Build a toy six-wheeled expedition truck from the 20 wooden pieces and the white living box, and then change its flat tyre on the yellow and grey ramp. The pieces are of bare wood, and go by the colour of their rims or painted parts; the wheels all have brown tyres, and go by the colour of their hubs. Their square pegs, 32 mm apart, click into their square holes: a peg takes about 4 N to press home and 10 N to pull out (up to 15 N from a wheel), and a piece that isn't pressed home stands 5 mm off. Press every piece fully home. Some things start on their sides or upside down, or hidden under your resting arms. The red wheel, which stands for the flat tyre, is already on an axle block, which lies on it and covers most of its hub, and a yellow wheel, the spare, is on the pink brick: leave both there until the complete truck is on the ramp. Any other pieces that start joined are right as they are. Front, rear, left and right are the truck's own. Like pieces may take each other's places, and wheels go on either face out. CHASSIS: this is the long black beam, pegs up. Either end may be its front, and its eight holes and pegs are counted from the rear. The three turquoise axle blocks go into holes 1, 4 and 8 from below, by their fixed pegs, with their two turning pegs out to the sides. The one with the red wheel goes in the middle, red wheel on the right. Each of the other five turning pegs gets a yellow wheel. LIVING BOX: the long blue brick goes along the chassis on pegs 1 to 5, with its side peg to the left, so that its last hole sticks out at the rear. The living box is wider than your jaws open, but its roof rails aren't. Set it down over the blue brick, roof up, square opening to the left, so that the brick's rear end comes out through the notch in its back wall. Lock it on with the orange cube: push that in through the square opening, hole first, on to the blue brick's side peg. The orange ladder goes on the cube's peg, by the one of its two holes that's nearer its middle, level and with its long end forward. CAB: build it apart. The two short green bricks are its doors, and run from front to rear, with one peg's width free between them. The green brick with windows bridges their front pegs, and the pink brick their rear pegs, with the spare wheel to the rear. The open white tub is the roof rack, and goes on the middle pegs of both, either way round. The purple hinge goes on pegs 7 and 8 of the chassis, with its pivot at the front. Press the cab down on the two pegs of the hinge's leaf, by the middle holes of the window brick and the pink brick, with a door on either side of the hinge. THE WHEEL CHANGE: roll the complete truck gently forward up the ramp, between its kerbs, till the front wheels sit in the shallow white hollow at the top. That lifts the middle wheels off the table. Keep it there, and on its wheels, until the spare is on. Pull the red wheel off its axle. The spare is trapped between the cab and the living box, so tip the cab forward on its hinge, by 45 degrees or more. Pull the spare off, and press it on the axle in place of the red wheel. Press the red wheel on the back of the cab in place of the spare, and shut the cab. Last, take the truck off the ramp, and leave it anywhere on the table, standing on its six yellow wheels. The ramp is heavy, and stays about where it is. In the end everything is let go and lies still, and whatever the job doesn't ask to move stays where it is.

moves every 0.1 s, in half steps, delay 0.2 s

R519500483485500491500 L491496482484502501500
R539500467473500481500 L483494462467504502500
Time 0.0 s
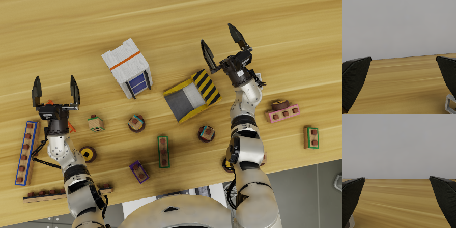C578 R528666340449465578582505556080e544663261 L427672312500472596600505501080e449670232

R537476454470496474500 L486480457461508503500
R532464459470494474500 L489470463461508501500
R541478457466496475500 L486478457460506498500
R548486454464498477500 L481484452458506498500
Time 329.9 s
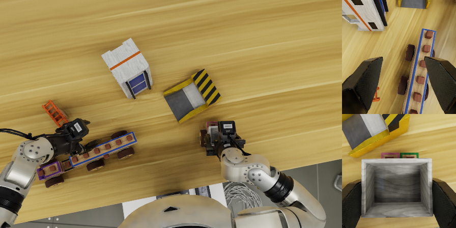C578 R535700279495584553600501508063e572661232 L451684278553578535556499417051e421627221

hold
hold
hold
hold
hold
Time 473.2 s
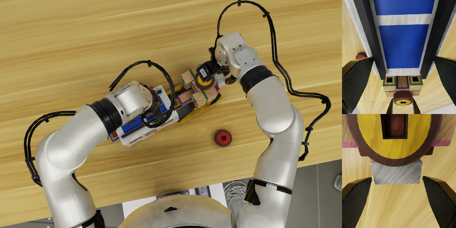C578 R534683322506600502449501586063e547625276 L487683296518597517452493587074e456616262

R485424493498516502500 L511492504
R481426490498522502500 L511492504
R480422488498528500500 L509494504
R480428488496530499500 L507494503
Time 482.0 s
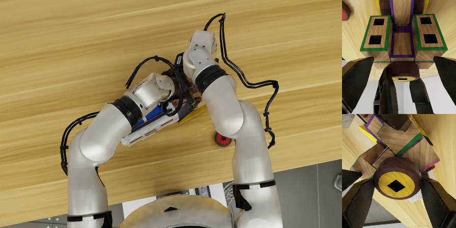C578 R523684314511599488522510597052e527627277 L512685310551580532451497587074e465628265

R500466502 L494520491495500503500
R499468504 L494520491495498503500
R499468506 L492520490495498503500
R499468506 L492520490495498505500
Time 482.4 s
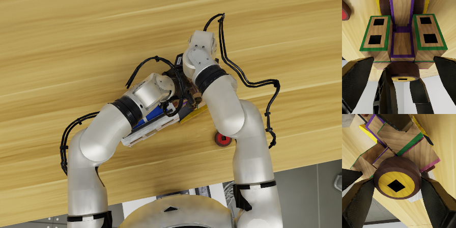C578 R523683314512599488521510597052e528627277 L512685310551580532451497587074e465628265

R499468506 L492520490495498505500
R499470506 L492522490495498505500
R499470506 L491522492495498505500
R499470506 L489522492495498505500
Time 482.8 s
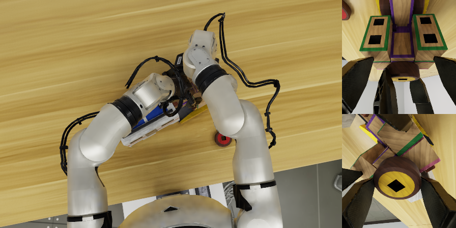C578 R523683314511599487522510597052e528627277 L512685310551580532451497587074e465628265

R499470506 L489520492495498505500
R497470506 L490522490495498505500
R497470506 L492522490495498505500
R499474506 L490524490495498505500
R497474506 L490524490493498505500
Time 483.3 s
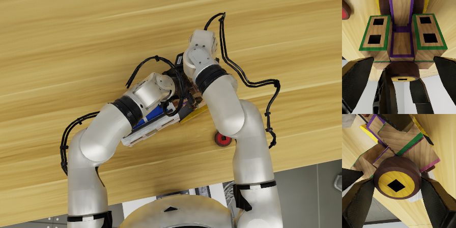C578 R523683314511599487522510597052e528626277 L513684310551580532451497587074e465628265

R503500505 L494518489493500503500
R502508498 L494518489493498503500
R504508499 L494518489495500503500
R502506498 L494518489495500503500
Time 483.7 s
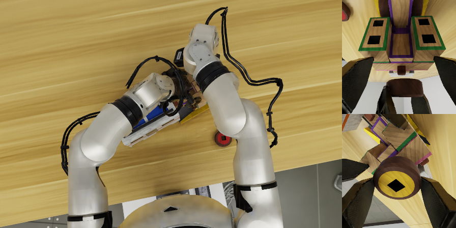C578 R523678315510599488523510597052e528624277 L512685311550580532451497587074e465628265

R502504498 L494518491495498503500
L492518490495498503500
L492518490495498503500
L492518490495498503500
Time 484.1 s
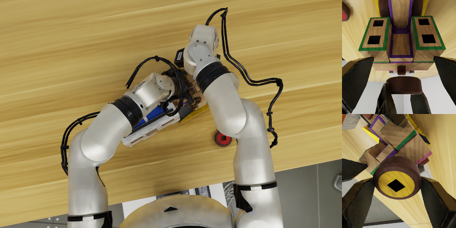C578 R523679315510599488523510597052e528624277 L512685311551580532451497587074e465628265

L492518490495498503500
L492518490495498503500
R504496503 L499514496
R509490506 L506512501497500504500
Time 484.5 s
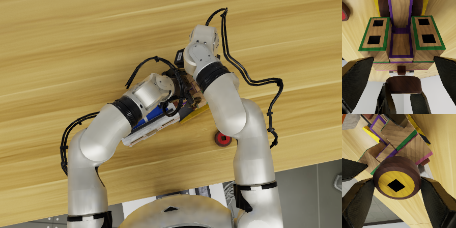C578 R523679315510599488523510597052e528624277 L512685310551580532451496587074e465628265

R509490506 L507506503500500502500
R507494503 L506502503
R504496501 L495486495
R502496500 L482472488
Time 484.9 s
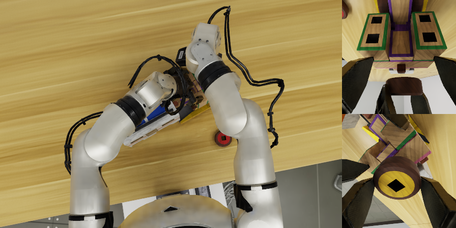C578 R524678315510599488523510597052e528624277 L513685311551580532451496587074e467628265

R502496502 L463466472495502505500
R501496504 L454464465494502509500
R501496504 L467476469494502509500
L466488465490502512500
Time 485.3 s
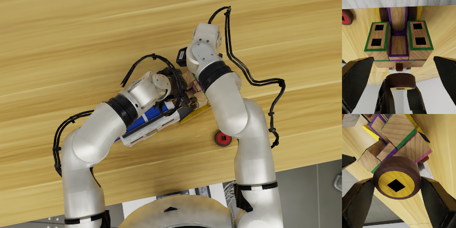C578 R524678315510599487523510597052e528624277 L507682309546583531451495587074e463624264

L460492466487500516500
L449494468488498518500
L472496476492500511500
L477496481493500507500
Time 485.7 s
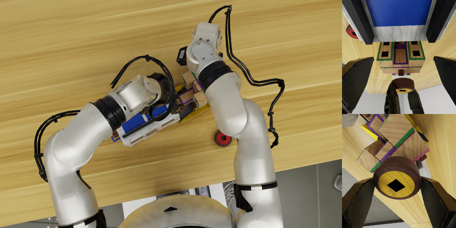C578 R524678316510599488523510597052e528624277 L499680303537589526451495587074e458619263

L478492486495500507500
L476492485495500507500
L480492486495500505500
L486494489497500504500
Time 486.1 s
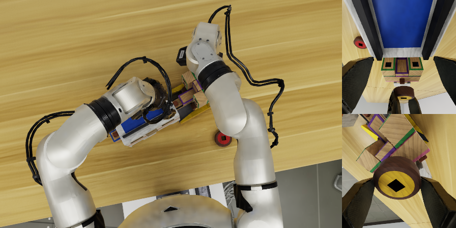C578 R524678316510599488523510597052e528624277 L493680299530593521452496587074e456617262

L487492491497500504500
L489492492497500504500
L489492494497500504500
L489494494497500504500
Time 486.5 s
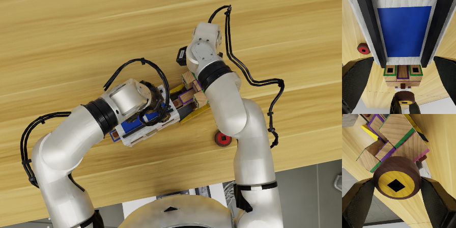C578 R524678316510599488523509597052e528624277 L490680297526595518452496588074e455615262

L494492497
L498492500
L502492502
L504492503
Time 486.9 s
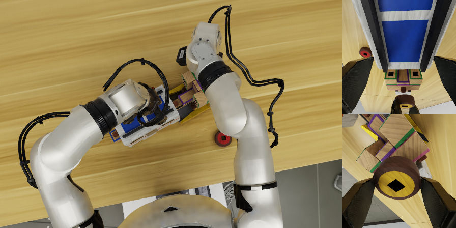C578 R524678316510599488523509597052e528624277 L488680296524596516452497588074e454615261

L504492503
L504492503
L504494503
L504496503
L504496503
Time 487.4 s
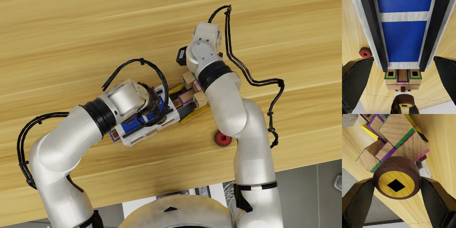C578 R524678316510599488523509597052e528624277 L488680296524596517452497588074e454614261

L502498500
L502498500
hold
hold
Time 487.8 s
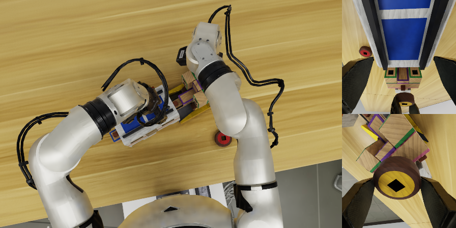C578 R524678316510599488523509597052e528623277 L488679296525595517452497588074e454614261

hold
R494476497505502505490 L503506505497498504506
R487452495510504512490 L509510508495498507506
R475456483516506523490 L503518507495498507500
R468476476521508530490 L493524507499496506500
R468488467522508533490 L489518504
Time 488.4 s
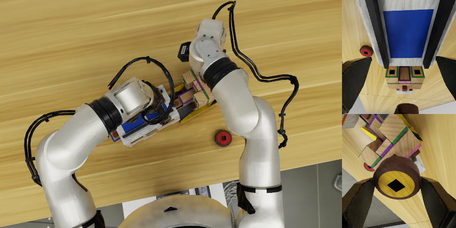C578 R524671316505600496525503597052e535617276 L491680297523596515452498588080e457615262

R462492462524504535490 L493512503
R467498461526504536490 L493504503
R469502457526504536490 L494504501
R468502453528504536490 L494504501
